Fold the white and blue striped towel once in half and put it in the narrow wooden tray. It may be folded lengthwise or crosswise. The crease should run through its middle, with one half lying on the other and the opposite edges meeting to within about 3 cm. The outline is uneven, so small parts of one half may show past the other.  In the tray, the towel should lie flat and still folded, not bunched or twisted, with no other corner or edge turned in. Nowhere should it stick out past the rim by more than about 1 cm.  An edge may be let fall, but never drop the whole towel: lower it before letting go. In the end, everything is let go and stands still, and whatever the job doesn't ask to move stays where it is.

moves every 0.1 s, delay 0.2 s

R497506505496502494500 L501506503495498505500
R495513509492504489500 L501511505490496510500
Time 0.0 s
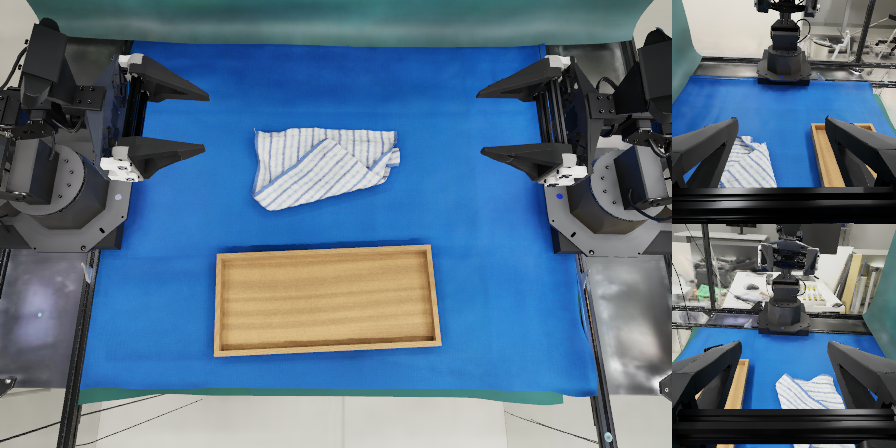C574 R544623317400498499499494600067 L460627319599511500500496400066

R492515514489506486500 L502515507486494513500
R490514517487508486500 L504513510485493513500
R489516519487509486500 L504514511486492513500
R489518520487509486500 L504515511486491513500
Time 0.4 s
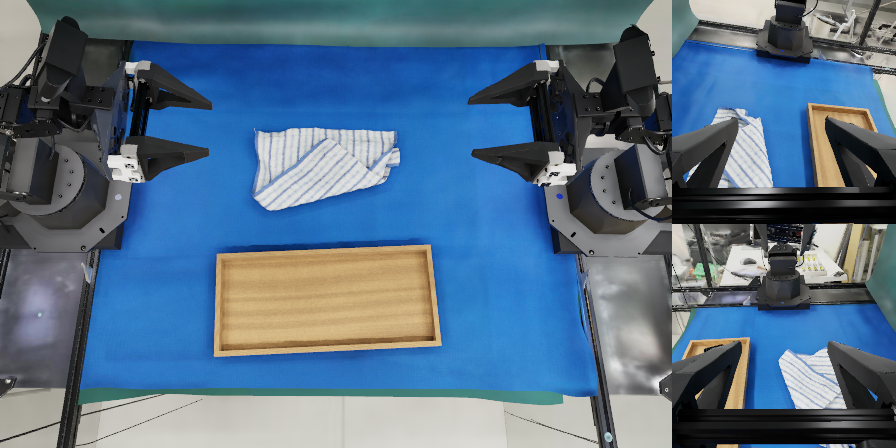C574 R542629319401513503503503600067 L460633320597524501505484401066

R489519521487510487495 L505517512486490512495
R488518521487511487495 L505518512487490512495
R488520521487511487500 L505519512487490512495
R488521520488511487500 L505519512487489512500
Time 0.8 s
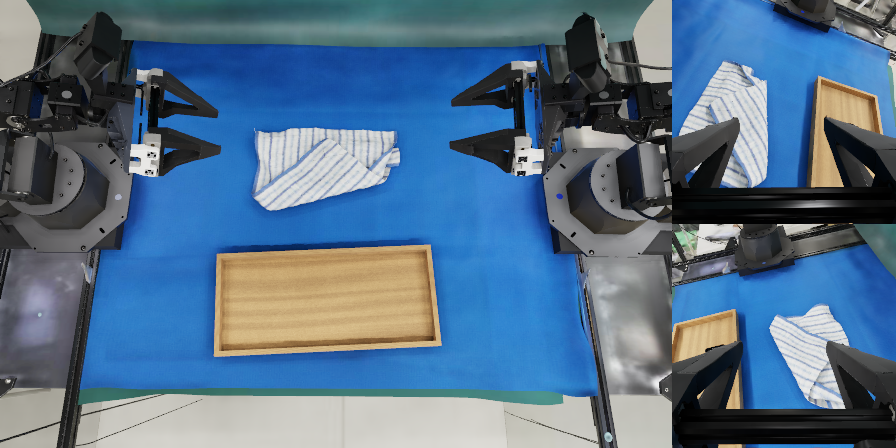C574 R539637325405530509514515598065 L460640323592540505518470406064

R489521520488511488500 L505520512487488512500
R489521520489511488500 L505519512487488511500
R489521520489512488500 L505520511488488511500
R489521519489512488500 L505520511487487511500
